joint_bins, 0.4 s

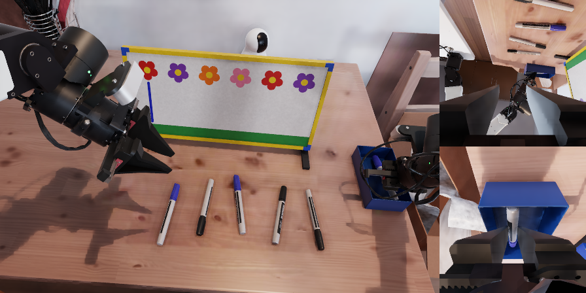R joints -13 105 59 -17 -4 -10, 400 -374 34, 45 0 -89, 3 100 1, 12. L joints -19 92 80 -61 47 60, 284 78 217, -5 -76 -65, 99 4 -12, 33. Camera 2 -11 586, 65 1 -76, 5 -100 3

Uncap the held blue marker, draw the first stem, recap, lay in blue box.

126 125 108 160 124 126 0 128 128 128 128 128 128 100
